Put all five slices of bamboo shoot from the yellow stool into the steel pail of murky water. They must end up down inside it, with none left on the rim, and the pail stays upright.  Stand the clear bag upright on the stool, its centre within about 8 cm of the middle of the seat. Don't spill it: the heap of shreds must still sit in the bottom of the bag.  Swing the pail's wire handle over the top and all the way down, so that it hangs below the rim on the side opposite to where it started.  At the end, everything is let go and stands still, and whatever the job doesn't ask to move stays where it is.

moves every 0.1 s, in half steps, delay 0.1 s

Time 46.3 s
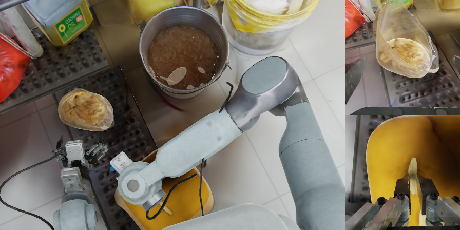C576 R477815273498600503576500565010e553712317 L432800314488555583599501513101e455751163

R502504501
R502504501
R502504501
R502472507
R502440513502502501500
R502426536507498506490
R510432551508496509490
R517448562508496509490
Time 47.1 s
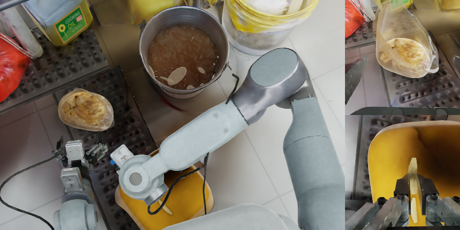C576 R479804278496600505576500565010e557706320 L432800314488555583599501513101e455751163

R514458558508496509490
R509476534505498506490
R508480536503498503490
R512480550503496505490e535458508
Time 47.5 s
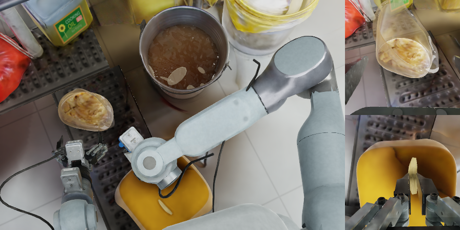C576 R482797289492599509575500566010e566698322 L432800314488555583599501513101e455751163

R515476567507498506490e546452508
R521482569507498504490
R520490565505498506490
R520492567505498506490
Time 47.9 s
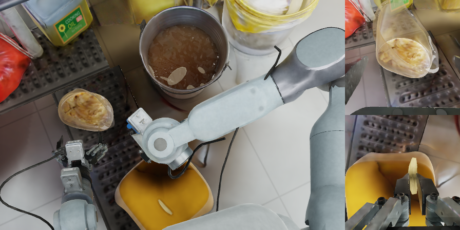C576 R484793300489599512574500568010e574692323 L432800314488555583599501513101e455751163

R521496569505498504490
R520498571505500504490
R520500571505500504490
R520498571
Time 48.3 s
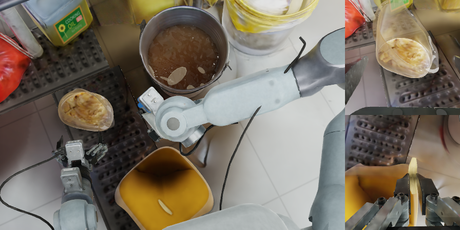C576 R489792316484597516573500569010e584688322 L432800314488555583599501513101e455751163

R520498571503500503490
R519498575505500504490
R520500571505498504490
R520500571505498504490e518466497
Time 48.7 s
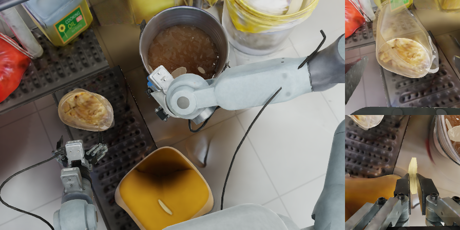C576 R493792330482597518572500570010e591685320 L432800314488555583599501513101e455751163

R522500571503500503490e511460499
R523498576505500504490
R525500576505500504490
R525502570505500504490
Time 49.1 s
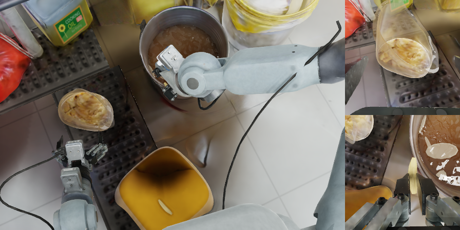C576 R496792344478595521570501571010e594680320 L432800314488555583599501513101e455751163

R522500571e498466501
R522502571503500503490e491460503
R520498579508498502490
R522514573506500502490
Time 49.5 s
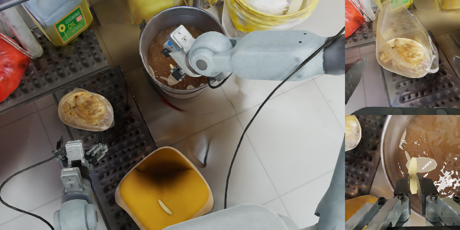C576 R500792358475594523570500572010e595676319 L432800314488555583599501513101e455751163

R519524568
R518530564501500502490e474492509
R513544554503500503490e465496512
R514552552
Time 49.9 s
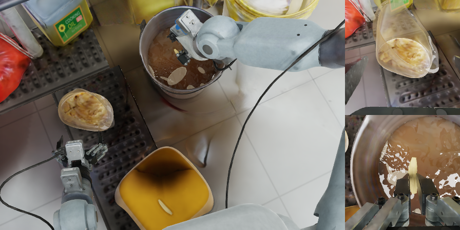C576 R503796372473593525570501572010e592676320 L432800314488555583599501513101e455751163

R511560541
R505568531501504498490
R501572523
R498574512498502499490
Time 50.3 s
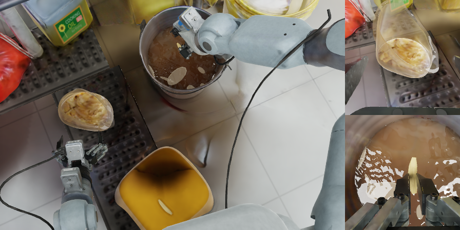C576 R505808380474593527571499571010e585681322 L432800314488555583599501513101e455751163

R498574512498504499490e457540506
R498576512e453544503
R498576508499502498490
R500576508
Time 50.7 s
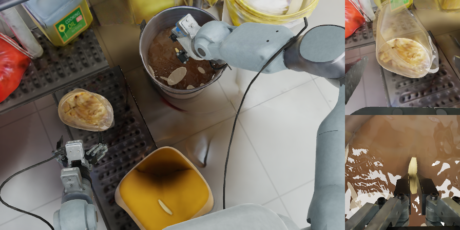C576 R504823382474593527572500569010e577690323 L432800314488555583599501513101e455751163

R497574511499502498490
R497572510
R500544506
R502538507501504498490
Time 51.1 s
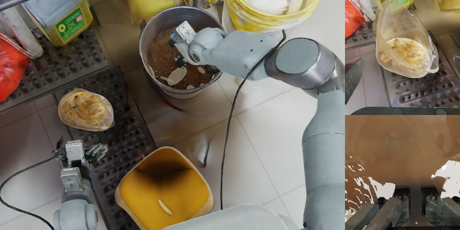C576 R503837383476594526573500568010e569701321 L432800314488555583599501513101e455751163

R497540510
R492544500
R497530503
R498522506
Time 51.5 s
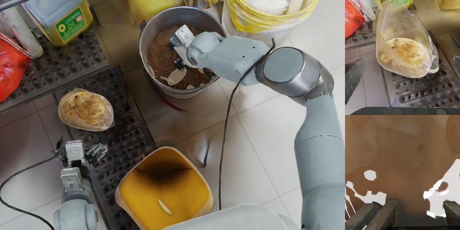C576 R503844384477594526574500567010e564707319 L432800314488555583599501513101e455751163

R497522503500500500490
R496522499
R498518499
R496516501498500499490
